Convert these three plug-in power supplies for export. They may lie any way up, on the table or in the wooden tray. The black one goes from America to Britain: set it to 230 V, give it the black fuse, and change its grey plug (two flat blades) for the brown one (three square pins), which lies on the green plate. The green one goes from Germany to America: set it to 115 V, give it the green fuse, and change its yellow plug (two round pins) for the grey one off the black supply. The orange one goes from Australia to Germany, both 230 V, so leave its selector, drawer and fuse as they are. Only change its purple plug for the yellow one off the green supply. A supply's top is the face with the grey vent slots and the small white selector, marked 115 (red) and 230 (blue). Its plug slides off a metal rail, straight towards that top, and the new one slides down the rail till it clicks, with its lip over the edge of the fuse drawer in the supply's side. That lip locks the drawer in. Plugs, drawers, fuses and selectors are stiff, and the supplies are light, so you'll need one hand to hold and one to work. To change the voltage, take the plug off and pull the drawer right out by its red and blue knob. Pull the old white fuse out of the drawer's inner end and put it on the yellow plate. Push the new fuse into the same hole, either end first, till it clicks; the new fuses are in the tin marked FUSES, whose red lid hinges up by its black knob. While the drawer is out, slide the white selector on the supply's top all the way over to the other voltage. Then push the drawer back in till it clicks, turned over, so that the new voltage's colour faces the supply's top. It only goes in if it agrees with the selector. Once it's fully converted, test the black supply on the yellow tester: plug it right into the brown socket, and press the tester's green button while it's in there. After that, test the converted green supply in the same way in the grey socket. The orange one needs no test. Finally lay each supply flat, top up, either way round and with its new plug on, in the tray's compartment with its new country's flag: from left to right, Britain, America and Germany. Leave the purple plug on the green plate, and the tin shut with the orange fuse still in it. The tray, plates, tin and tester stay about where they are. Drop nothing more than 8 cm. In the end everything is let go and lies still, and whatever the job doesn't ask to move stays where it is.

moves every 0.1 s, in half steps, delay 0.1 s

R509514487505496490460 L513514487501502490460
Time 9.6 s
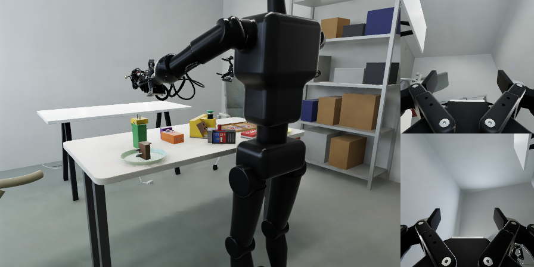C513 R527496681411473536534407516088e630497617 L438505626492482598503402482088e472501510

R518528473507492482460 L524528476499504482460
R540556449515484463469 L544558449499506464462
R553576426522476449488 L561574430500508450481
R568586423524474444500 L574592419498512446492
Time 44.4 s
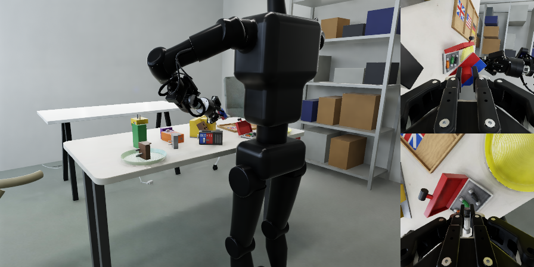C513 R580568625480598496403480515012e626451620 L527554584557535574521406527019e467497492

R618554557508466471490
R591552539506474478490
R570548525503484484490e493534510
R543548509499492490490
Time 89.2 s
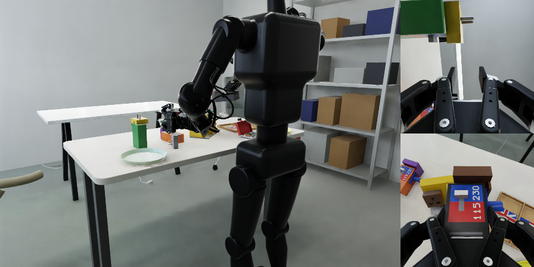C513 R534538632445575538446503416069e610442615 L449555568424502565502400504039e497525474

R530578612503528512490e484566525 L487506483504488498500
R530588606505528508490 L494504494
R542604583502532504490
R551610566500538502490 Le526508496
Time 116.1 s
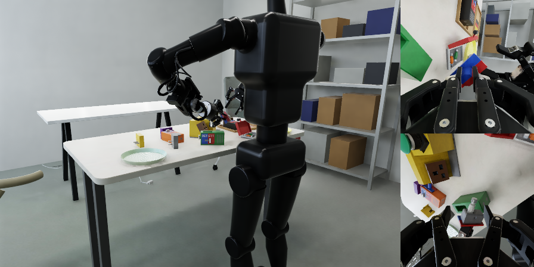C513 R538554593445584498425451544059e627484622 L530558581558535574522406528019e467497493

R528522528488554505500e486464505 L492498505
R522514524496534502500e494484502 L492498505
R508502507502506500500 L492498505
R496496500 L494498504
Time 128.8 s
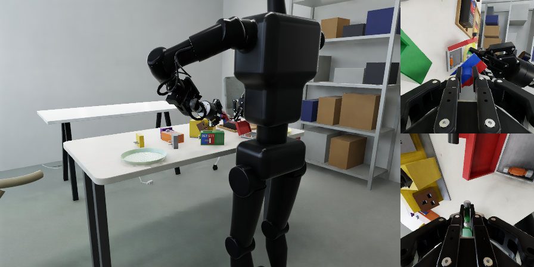C513 R545566604449586503427455552012e617466623 L529557581557535574522406527019e467496493

R470486468491524513490
R478490468494510506490
R480490474
R484492477e464486497
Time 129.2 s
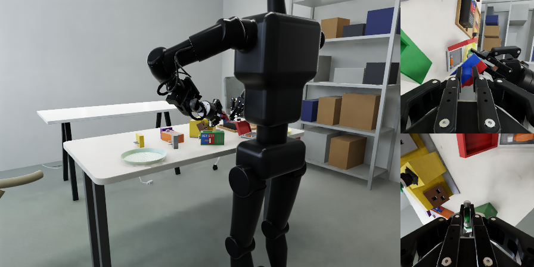C513 R540564599443582507441453565012e617473623 L529557581557535574522406527019e467496493

R491494485e470482498
R494496496
hold
hold
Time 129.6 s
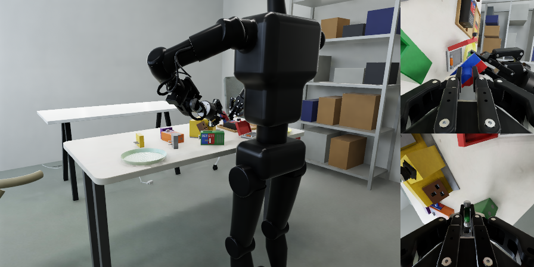C513 R538563596442581507441453565012e613471623 L529557581557535574522406527019e467496493

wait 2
R496498496
R495496492
R491494489
R489494487e470484496
R489492485e466478494
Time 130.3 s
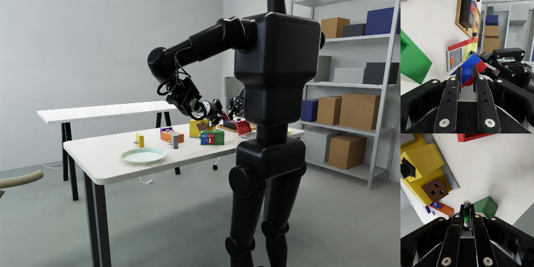C513 R537562595443582507441453566012e611471623 L529557581557535574522406527019e467496493

R491492487
R491492487
R493494487
R493494487
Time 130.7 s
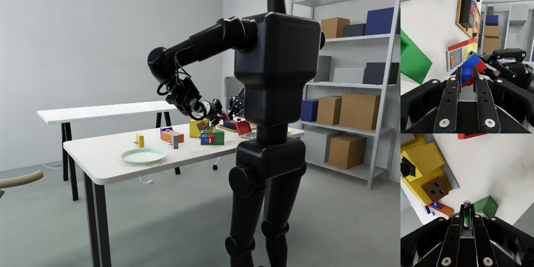C513 R537562595444582508441453566012e607469622 L529557581557535574522406527019e467496493

R493494487
R493494489
R493494489
R493494487
R493494489
R493494489
R493494489
R493494489
R493494489
R493494489
R496496494
R500498498
R502500500
R504502504e496486498
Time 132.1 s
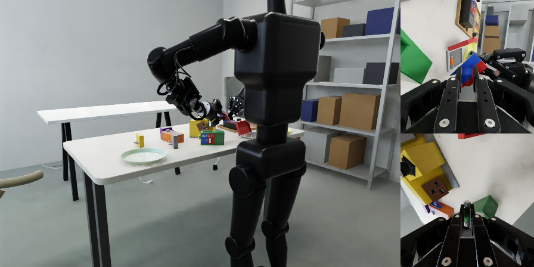C513 R537562595443582507441453565012e608469622 L529557581557535574522406527019e467496493

R507504511e494484498
R507504513
R505502510
R503500508
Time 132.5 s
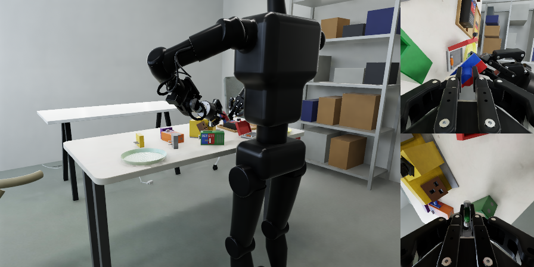C513 R537562595442581506441453565012e607467622 L529558581557535574522406527019e467496493

R503502508
R504502506
R504502506
R502502506
R502502504
hold
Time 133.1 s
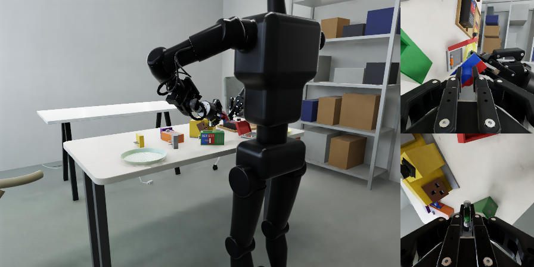C513 R538563596442581507441453565012e607467622 L529558581557535574522406527019e467496493

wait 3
R500498500
R500496500
R498494498
R496494496
R493492489
R491492485
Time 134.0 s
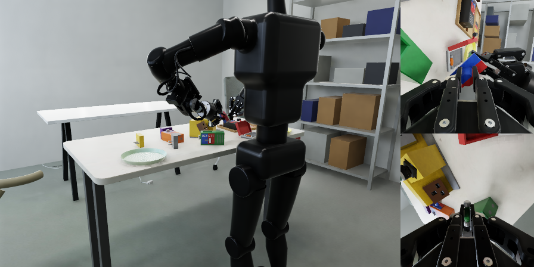C513 R538562596443582507441453566012e607466622 L529558581557535574522406527019e467496493

R489492483e476490494
R489494485e474488492
R493496489
R497498492
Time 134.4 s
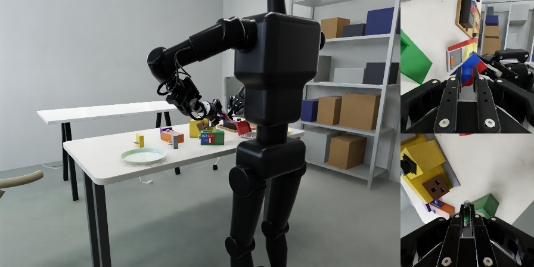C513 R536561594443582507441453566012e604465621 L529557581557535574522406527019e467496493

R498498496
R498498496
R498498496
R498500496
R498500496
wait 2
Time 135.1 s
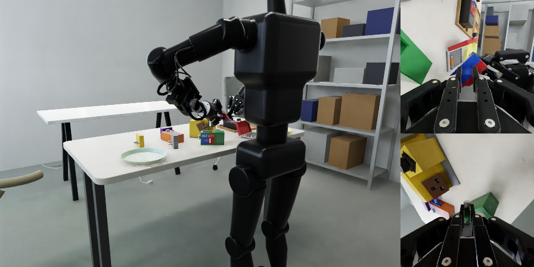C513 R536561593442582507441453565012e604465621 L529557581557535574522406527019e467496493

hold
R496498494
R493494489
R491494487
R491494489
R493494489
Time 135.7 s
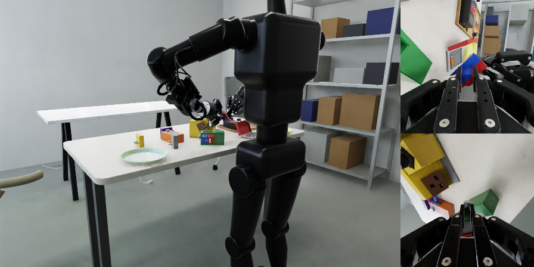C513 R535560592443582507441453566012e602465620 L529557581557535574522406527019e467496493

R491494489e478490492
R491494489e482490493
R491494489
R491494489
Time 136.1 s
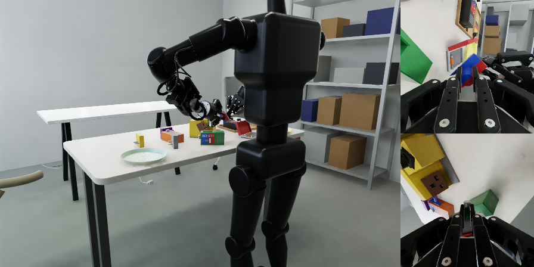C513 R535560591444582508441453566012e600464620 L529558581557535574522406527019e467496493

R493494491
R493494491
R491494489
R493494489
R493494491
R493494491
R493494489
R493494489
R493494491
R493494491
R492496493498498504540
R494496496498498504540
R502500500500500500540
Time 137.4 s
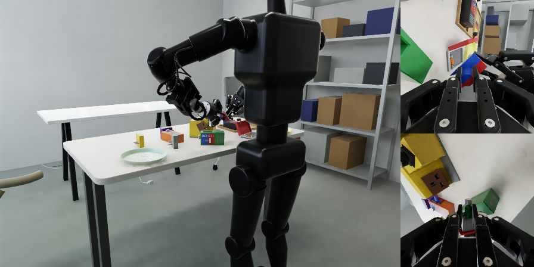C513 R534560591443582508441452565029e600464620 L529558581557535574522406527019e467496493

R506504500498500500525
R516496507500500500512 L490494493499512512490
R527486514 L481490485498526524490
R529480516510490503500 L461484479499540540490
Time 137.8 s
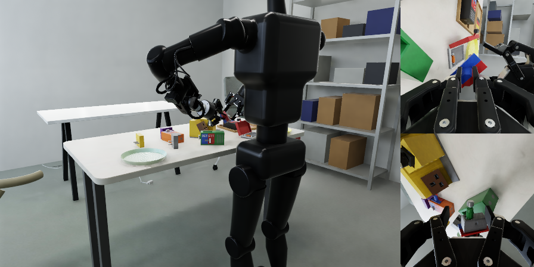C513 R536559591442581507441453565063e602463620 L529557580560538570528408526019e466493494

R529482516518478503500 L452482474498550550490
R513496509530464506500 L453482487498554554490
R494508504539450509500 L456486497498554554490
R488518495543444509500 L466488504500554554490
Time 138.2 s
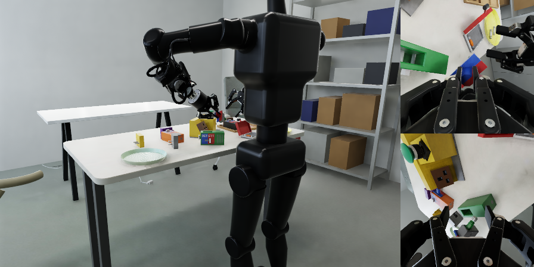C513 R538556593437577507432440542063e603459620 L521555575565562545565424510019e463479499

R486520499545444509500 L471490508500556552490
R488520497545444509500 L477492510498556552490
R486518499545444509500e472516492 L479492515498556552490
R484520497545442509500e478520492 L483494515498556552490
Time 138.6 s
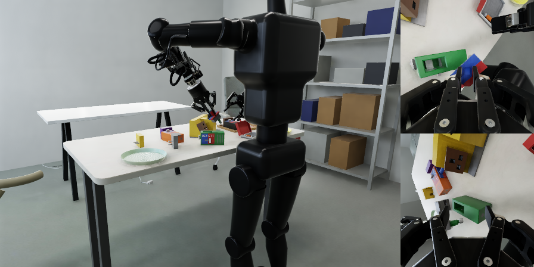C513 R535559592428570503431429490063e594460616 L516553575550585519586454479019e466469512

R486522501545446509500 L485494517498556552490e556434590
R486522497547446509500 L487494515498556552490e568428589
R482518493547444509500 L481494517498558554490
R479518488549446510500e469516482 L485502513497548544490
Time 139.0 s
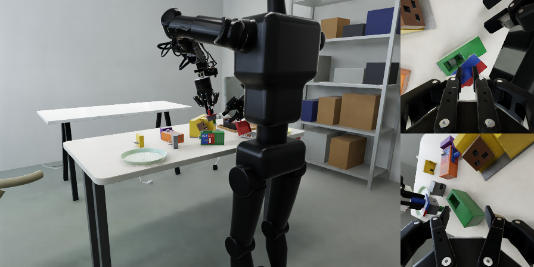C513 R531562591424564494450436441063e587463613 L512553577519598503582486444019e476458529

R477518488551448510500e521528518 L491510511500536534490
R475518486549454512500 L494522506499518520490e548478535
R471518488555458514500 L496530500499506508490e536486527
R464520471561468514500e500558502 L490518501
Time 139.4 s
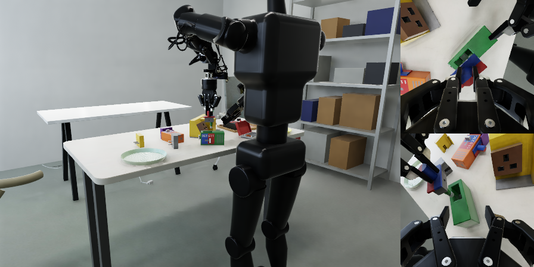C513 R527566586423563488482461409063e586468613 L511556578500600500569500428019e486454538

R459520455561478516500 L494504500
R465514451547486513500 L498500502
R475510454531492510500e466550470 Le524478508
R490506473512496505500e491530489 Le524478508
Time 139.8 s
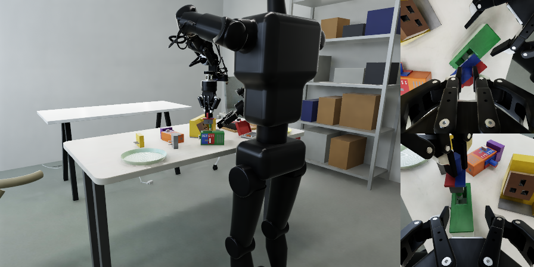C513 R521569580419558500498497400063e582477610 L511558578499600500569500428019e488453539

R498504494 L490496503
hold
hold
hold
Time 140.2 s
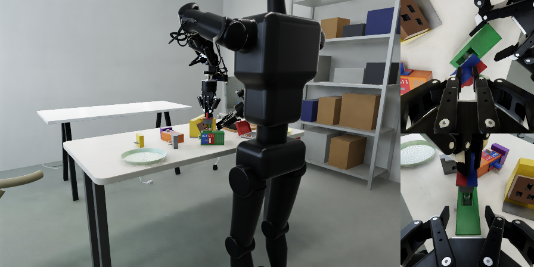C513 R520570578418557501499500400063e581480609 L510557579498600500569501427019e490451540

hold
hold
hold
hold
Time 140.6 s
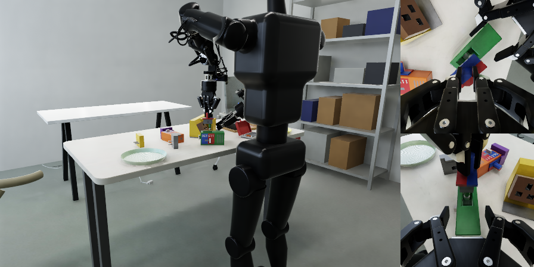C513 R520570578418557501499500400063e581481609 L510557579498600500569501428019e490451540

hold
R494516500
R488532501
R480538499e520546503
R474536498e526548506
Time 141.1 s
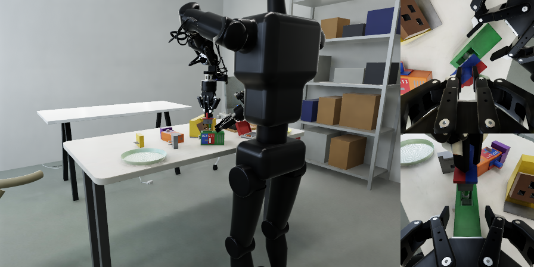C513 R518574578418557501499500400063e581484608 L510557579498600500569501428019e490450540

R476526504
R478518502
R488508497e512518501
R496502496e514514505
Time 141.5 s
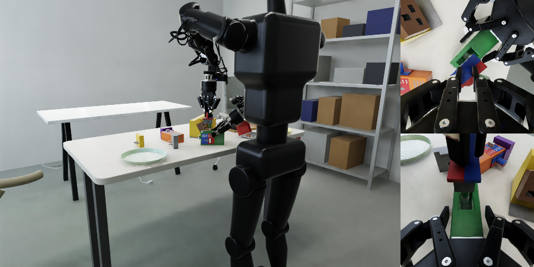C513 R513579578418557501499500400063e584490608 L510557579498600500569501428019e490450540

R502502504
hold
hold
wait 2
R500500500502500500460
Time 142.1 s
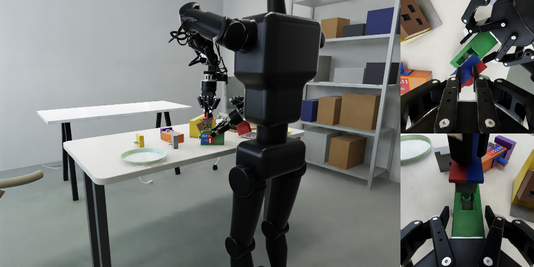C513 R513579578418557501499500400063e586492609 L510557579498600500569501428019e490450540

R500500500500500500460
R500500498500500500460e523516510
R500500498500500500460e531520510 Le514490505
R502502504498502500460 L500512500e515498509
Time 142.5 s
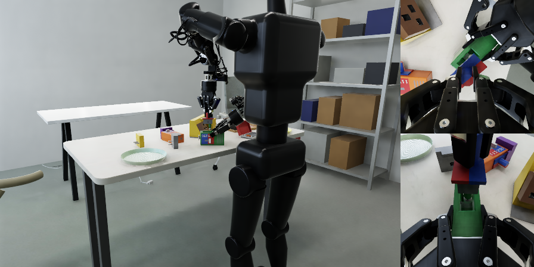C513 R513579578418557501499500400046e587493610 L510557579499600500569501428019e491451540

R502502502500500500460 L498524502
L502536498
Re535524509 L502540496500500498490
Re541526511 L502536496
